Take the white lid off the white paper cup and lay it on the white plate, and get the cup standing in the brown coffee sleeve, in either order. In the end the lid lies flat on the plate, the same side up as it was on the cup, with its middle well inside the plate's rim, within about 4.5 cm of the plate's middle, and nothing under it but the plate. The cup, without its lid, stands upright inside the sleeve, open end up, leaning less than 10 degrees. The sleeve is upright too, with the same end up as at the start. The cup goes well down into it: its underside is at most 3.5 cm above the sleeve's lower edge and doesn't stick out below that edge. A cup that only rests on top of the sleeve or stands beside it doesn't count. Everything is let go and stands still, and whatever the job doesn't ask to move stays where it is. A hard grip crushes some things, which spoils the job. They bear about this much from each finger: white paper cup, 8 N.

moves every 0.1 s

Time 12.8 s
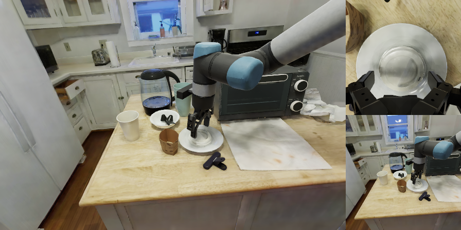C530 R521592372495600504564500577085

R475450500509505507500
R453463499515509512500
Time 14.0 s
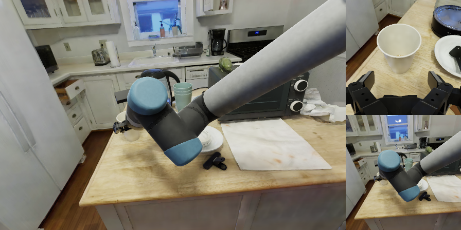C530 R460579370464566566588500548085

R494502499
hold
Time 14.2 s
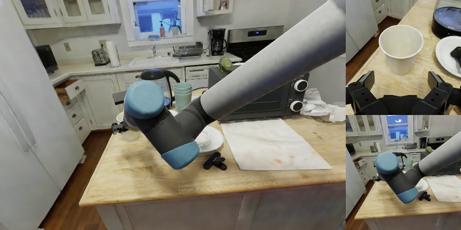C530 R459579369464565568588500547085

hold
hold
hold
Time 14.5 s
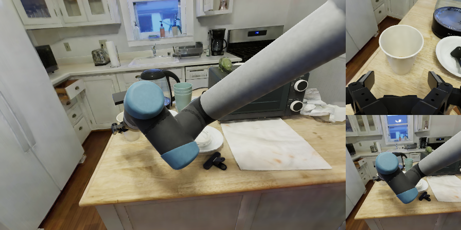C530 R459579369464565567588500547085

hold
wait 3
R498504506
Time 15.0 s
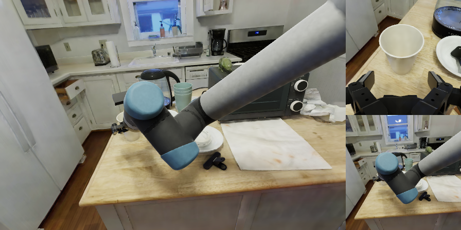C530 R459579369464565567588500547085

R495509511
R488517523
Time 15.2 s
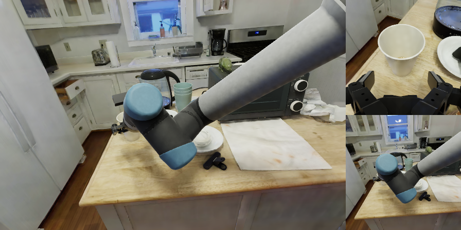C530 R458581371464565567588500547085

R484522532
R484518533
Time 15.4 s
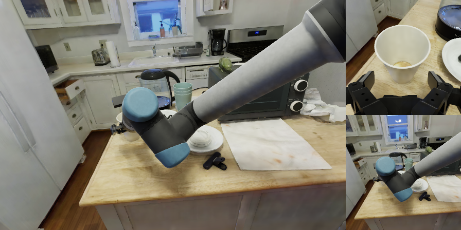C530 R454585378464565568588500547085

R488512527
R492505518
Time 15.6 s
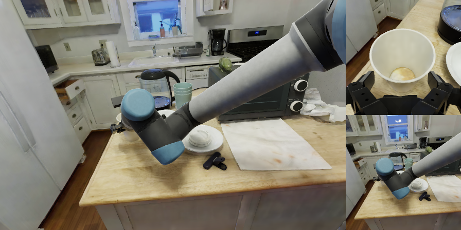C530 R452587382464565568588500547085

R494503515
R498501509
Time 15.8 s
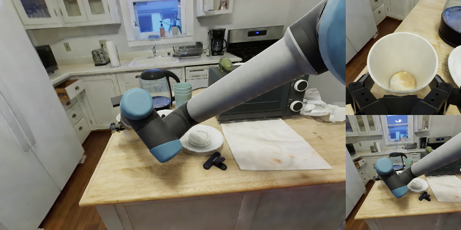C530 R451587384464564568588500547085

R500501505
R501501501
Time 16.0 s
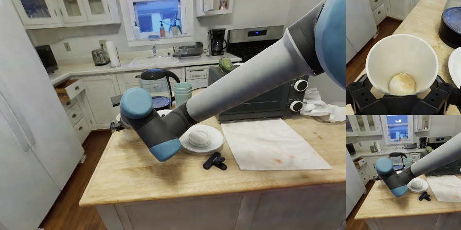C530 R450587385464565568588500547085

hold
hold
R501501501500500500489
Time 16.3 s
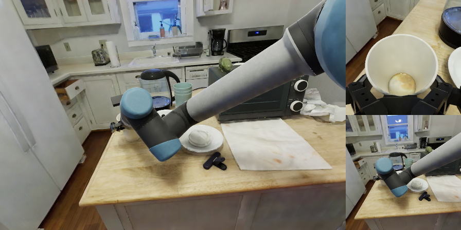C530 R450587385464565568588500547085

R501501501500500500489
R500500500500500500490
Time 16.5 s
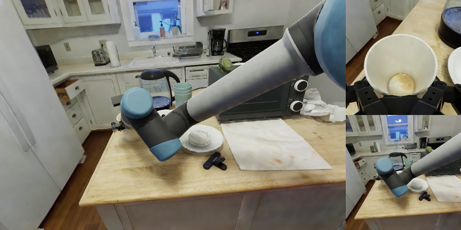C530 R451587385464565568588500547074

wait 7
R500496500
R500493500
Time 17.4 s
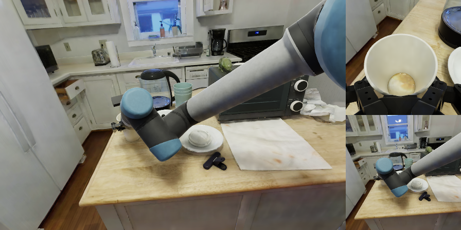C530 R451587385464565567588500547074

R500488500
R500484500
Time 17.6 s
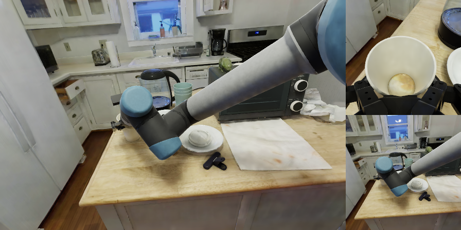C530 R451586385465565567588500547074

R501474500
R502466499
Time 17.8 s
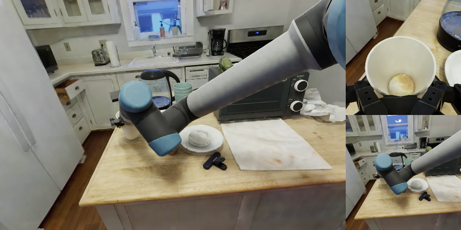C530 R451582385465565567588499547074

R509459495
R516458492
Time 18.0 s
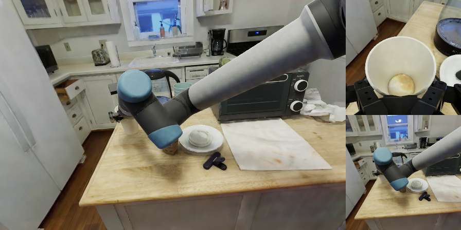C530 R452575384465565567588500547074

R529466485
R537474481501499501500
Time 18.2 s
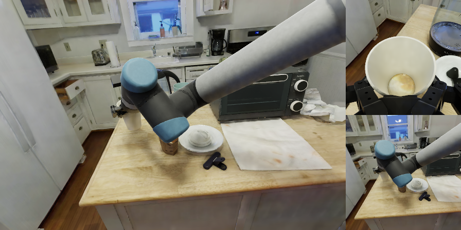C530 R458570381464565567588500547074

R548486476502499502500
R552490474503500502500
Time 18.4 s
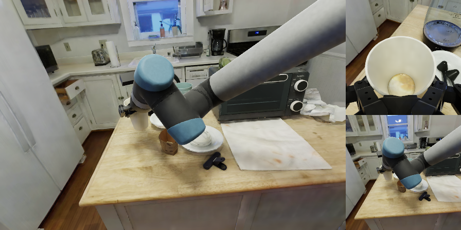C530 R467568376463564568588500548074

R554495473
R552495473502500501500
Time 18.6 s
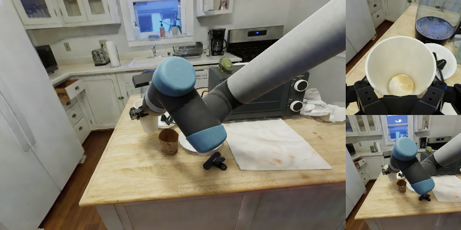C530 R474568372463563569588500547074

R544495478
R537495482502500502500
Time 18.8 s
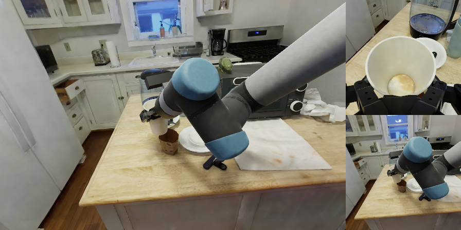C530 R484568367463562569588500547074

R524495489
R516495493
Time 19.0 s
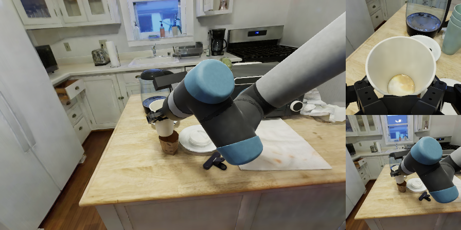C530 R489568365463561570588500547074

R506495497
R503496499
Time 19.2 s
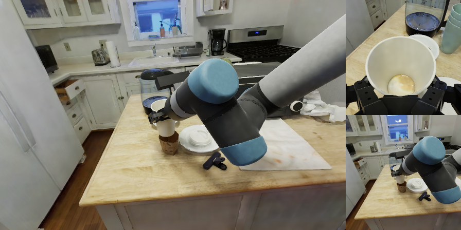C530 R490568365463561570588500547074

R501497501
R501497501
R501497501
R501497500
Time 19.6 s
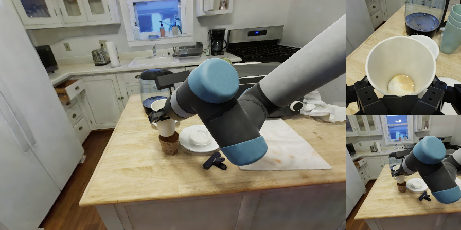C530 R490567365462561570588500547074

R500498500
hold
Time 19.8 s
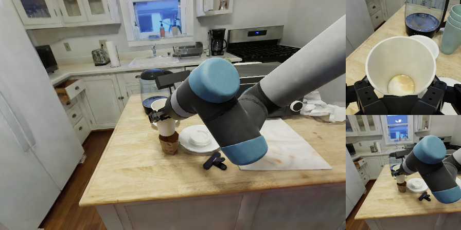C530 R490567365462561570588500547074

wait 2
R501502499
R502505498499499499500
R502510498
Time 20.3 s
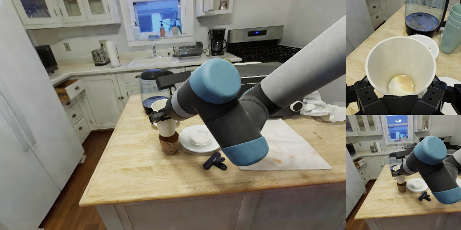C530 R490567364462561570588500547074

R501515498498500498500
R501519499
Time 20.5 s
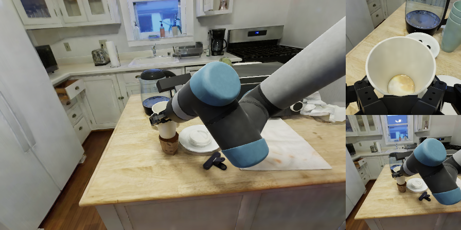C530 R490570364463562569588500548074

R501522500
R500522500
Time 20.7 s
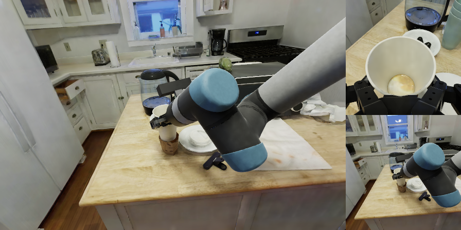C530 R490573364463562569588500547074

R500522500
R500519499
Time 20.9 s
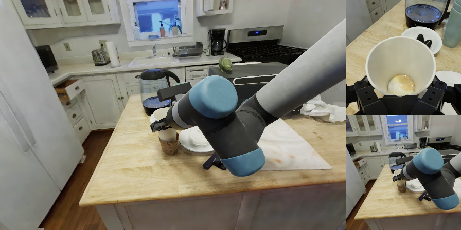C530 R490576364463562569588500547074

R501517499
R501514499
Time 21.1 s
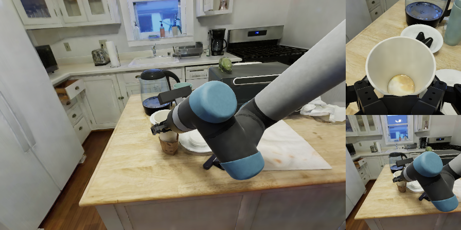C530 R490578364463562569588500547074

R501513500
R500510500
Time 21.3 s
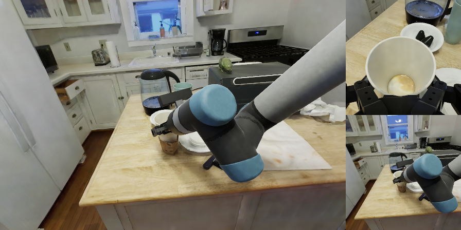C530 R490580364463562569588500547074

R500507500
R500505499
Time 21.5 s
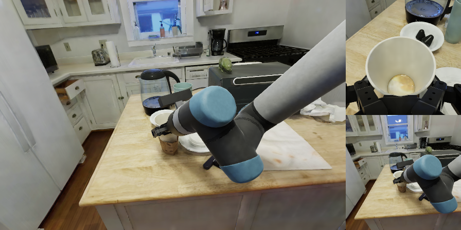C530 R490580364463562569588500547074

R500504499
R500504499
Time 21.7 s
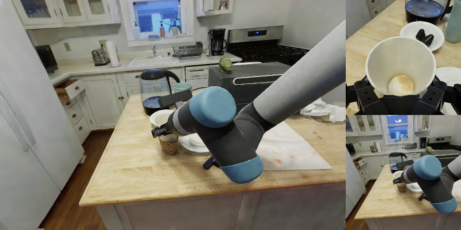C530 R490581364463563569588500547074

R500503500
hold
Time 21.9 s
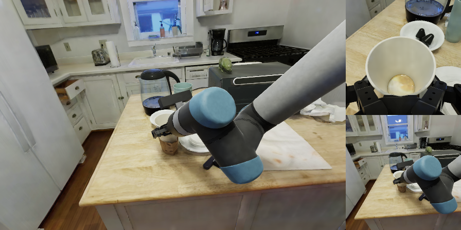C530 R491581364463563569588500547074

hold
hold
hold
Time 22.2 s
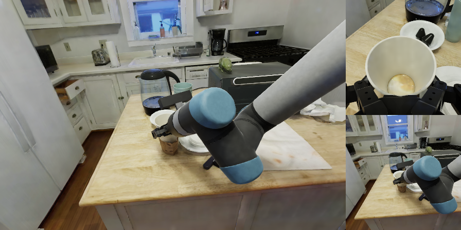C530 R491581364463563569588500547074

R500499500500500500511
R500499500500500500511
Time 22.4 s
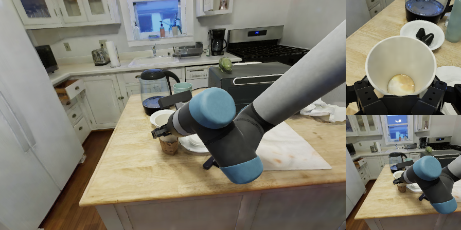C530 R491581364463563569588500547080

R500499500500500500510
hold
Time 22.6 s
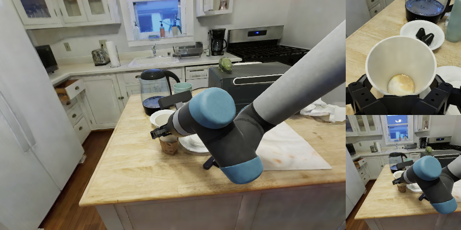C530 R491581364463563569588500547085

R503499495
R505498490
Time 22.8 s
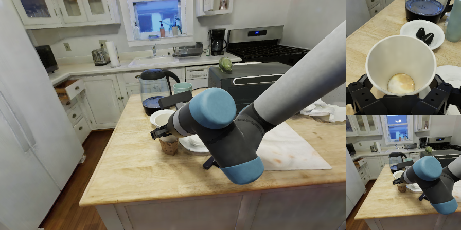C530 R491582363463563569588500547085

R512493477
R516488468
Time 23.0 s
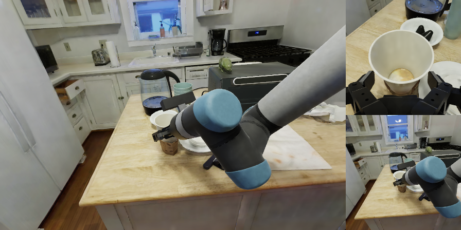C530 R493581359464563568588499547085

R520478461
R520470460
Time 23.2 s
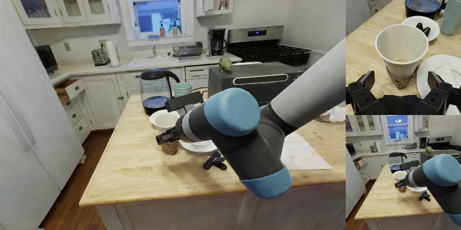C530 R497577352464563569588499547085

R516471470
R511478481
